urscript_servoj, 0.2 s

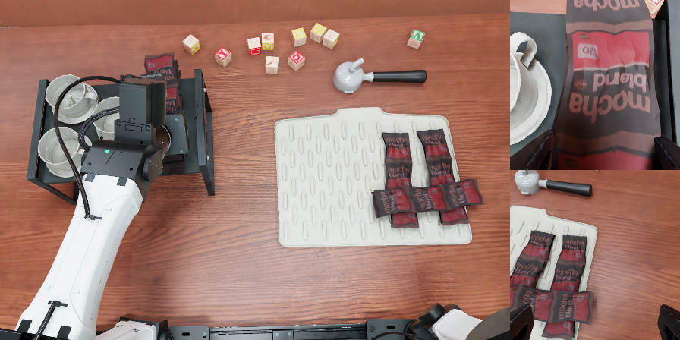R joints -53 80 75 -62 -39 -56, 262 -433 249, 68 12 -72, 17 -99 -1, 77. L joints -10 80 67 -39 -10 -11, 373 216 215, 62 7 -78, 9 -100 -1, 57. Camera 25 36 895, 35 2 -94, -3 -100 -3
servoj([-0.9176, 1.4038, 1.3083, -1.0876, -0.6735, -0.9745]) # right
rq_move(59) # right
servoj([-0.1694, 1.3967, 1.1639, -0.6795, -0.1808, -0.1935]) # left
rq_move(111) # left

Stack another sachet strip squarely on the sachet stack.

rq_move(58) # right
servoj([-0.1651, 1.3858, 1.1579, -0.6921, -0.1563, -0.1839]) # left
rq_move(214) # left
